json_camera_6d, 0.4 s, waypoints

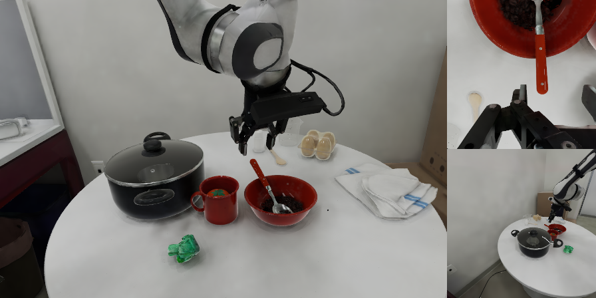R 78 -1 684, -1 77 64, -94 21 -27, 59. Camera 429, -6 -91 -42
{"arm": {"position": [0.078, -0.001, 0.684], "rotation": [0.337, 0.601, -0.725, -0.942, 0.207, -0.266], "gripper": 0.059}}

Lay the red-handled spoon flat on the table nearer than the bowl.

{"arm": {"position": [0.086, 0.000, 0.690], "rotation": [0.349, 0.618, -0.704, -0.936, 0.199, -0.290], "gripper": 0.059}}
